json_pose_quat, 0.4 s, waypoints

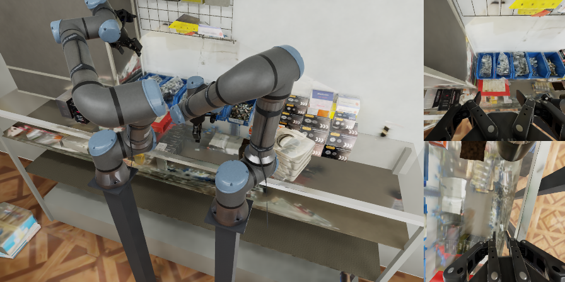R 308 -16 71, 0 -1 -100, -98 -21 0, 25. L 383 333 421, 49 -2 -87, 0 -100 2, 87. Camera -696 -447 978, 72 26 -65, 34 -94 0
{"right": {"position": [0.308, -0.016, 0.071], "rotation": [0.003, 0.778, -0.628, 0.001], "gripper": 0.025}, "left": {"position": [0.383, 0.333, 0.421], "rotation": [0.009, 0.968, 0.003, 0.252], "gripper": 0.087}}

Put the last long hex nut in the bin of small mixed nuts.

{"right": {"position": [0.298, -0.012, 0.015], "rotation": [0.004, 0.792, -0.611, 0.001], "gripper": 0.026}, "left": {"gripper": 0.088}}
